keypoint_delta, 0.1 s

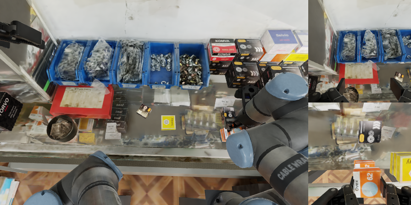R 317 650 230, 0 100 0, 100 0 -3, 48. L -321 302 329, 4 87 48, 100 -1 -7, 88. Camera 734, -1 88 48, 100 1 0

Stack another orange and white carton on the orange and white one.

R500520501540500498459500501
